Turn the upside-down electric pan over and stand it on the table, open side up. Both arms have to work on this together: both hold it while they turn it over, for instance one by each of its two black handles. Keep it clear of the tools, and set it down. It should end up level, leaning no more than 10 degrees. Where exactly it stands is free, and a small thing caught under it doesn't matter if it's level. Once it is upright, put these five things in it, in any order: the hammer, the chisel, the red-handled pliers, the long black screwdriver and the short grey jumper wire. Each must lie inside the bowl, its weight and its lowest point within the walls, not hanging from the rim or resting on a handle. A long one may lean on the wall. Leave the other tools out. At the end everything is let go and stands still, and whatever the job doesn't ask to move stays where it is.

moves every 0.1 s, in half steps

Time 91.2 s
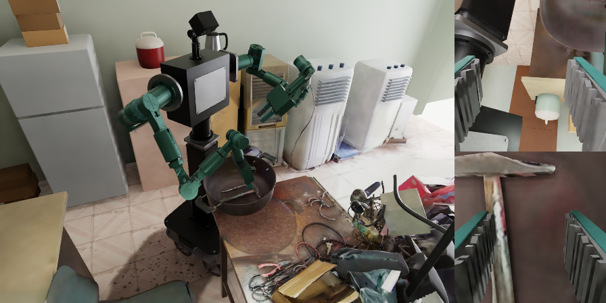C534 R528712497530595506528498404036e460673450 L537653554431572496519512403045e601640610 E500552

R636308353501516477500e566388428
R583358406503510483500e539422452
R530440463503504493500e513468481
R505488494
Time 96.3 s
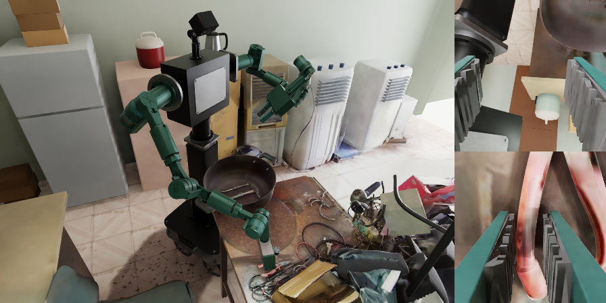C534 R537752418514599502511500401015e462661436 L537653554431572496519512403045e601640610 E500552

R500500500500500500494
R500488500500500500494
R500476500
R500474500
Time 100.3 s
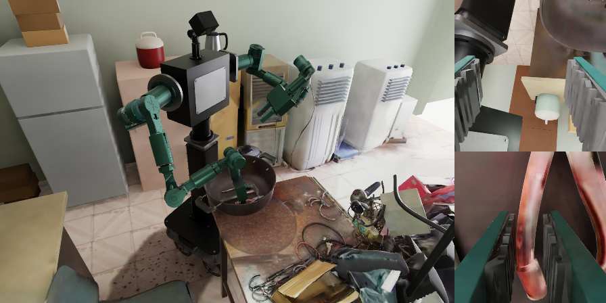C534 R515734490520598508519504402015e447678443 L537653554431572496519512403045e601640611 E500552

R475548520502506506490e481524521
R495508504
hold
hold
hold
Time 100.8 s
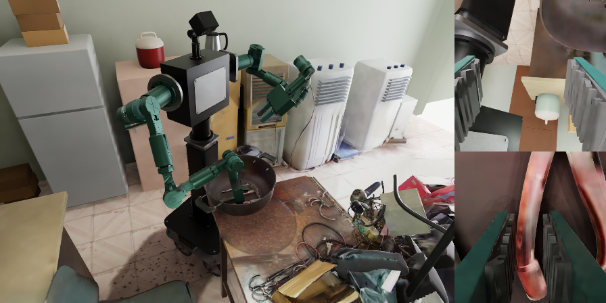C534 R513737492519598508517504402015e444680445 L537653554431572496519512403045e601640611 E500552

R500502500500500500520
R500502500500500500520
R500500500500500500513
hold
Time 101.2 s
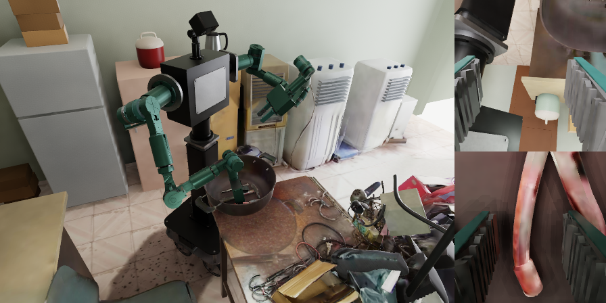C534 R513737492519598508517504402034e445680445 L537653554431572496519512403045e601640611 E500552

hold
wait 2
R500488500
R499476498
R497474500
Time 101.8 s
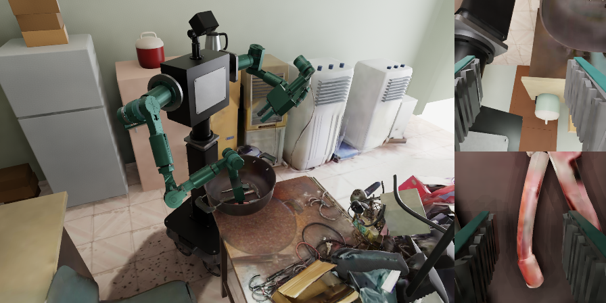C534 R513734492520598508517505402034e446679445 L537653554431572496519512403045e601640611 E500552

R497474500
R499484498
R499496498
hold
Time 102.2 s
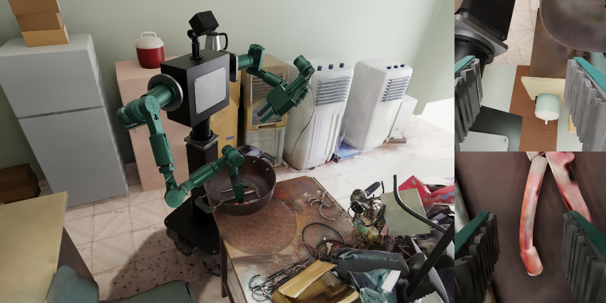C534 R513731492520598508517505402034e448678444 L537653554431572496519512403045e601640611 E500552

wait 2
R517486493500498500500e513492498
R558448481502490496500e543472494
R602398471506480491500e573450492
R621356472511474487500e590428492
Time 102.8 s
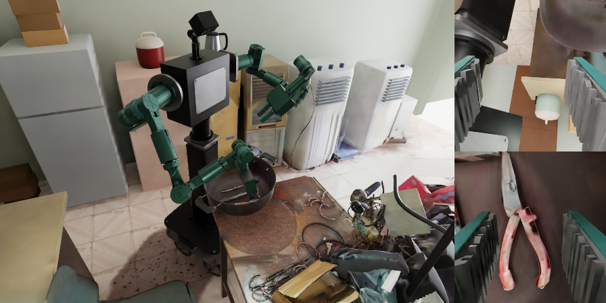C534 R528715487523596513528507404034e457671443 L537653554431572496519512403045e601640610 E500552

R618332479513472483500e590418492
R593342489513474481500e573424495
R553396499509484486500e542450497
R520458500504494495500e519478499
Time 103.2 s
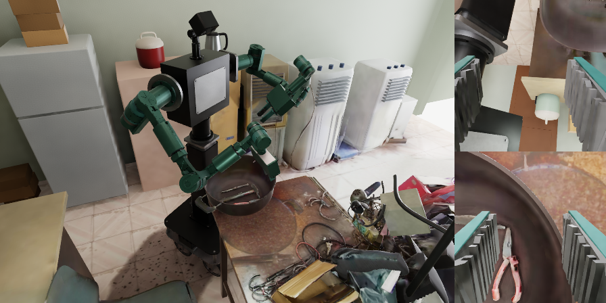C534 R544688485530592525543510410034e470658442 L537653554431572496519512403045e601640611 E500552

R503492500
hold
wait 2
R506504495e500500500
R519516482e498500497
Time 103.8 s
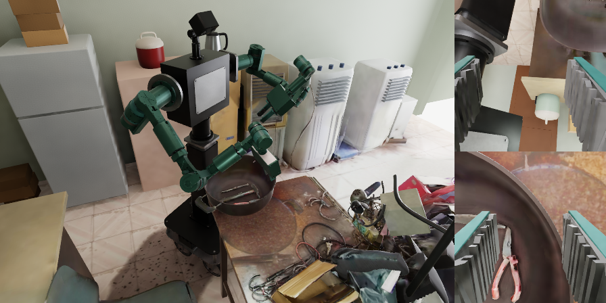C534 R545689484529592526544511411034e470657442 L537653554431572496519512403045e601640611 E500552

R535534463500500497500e493504493
R547550442499500496500e489506491
R553566420496502495500e486504488
R551582399494502495500e485504486
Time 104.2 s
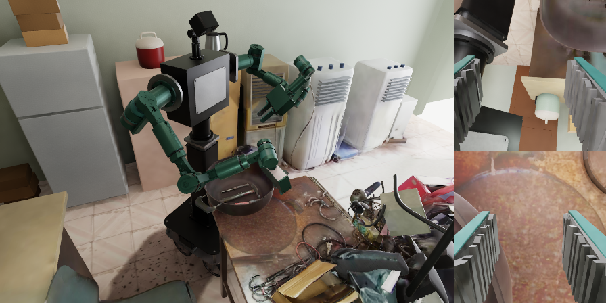C534 R556701470533591524545507411034e468658440 L537653554431572496519512403045e601640611 E500552

R543598378491502494500e482506486
R527606362486502495500e481506484
R506614355482502498500e482504486
R488614353481502501500e483504487
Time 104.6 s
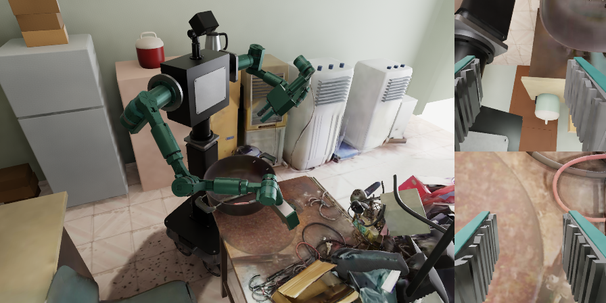C534 R560724441535593514545496411034e464659437 L537653554431572496519512403045e601640611 E500552

R473606359480502502500e483504487
R460596373481500504500e485504489
R457578396484498504500e487502489
R461558422486500505500e490502493
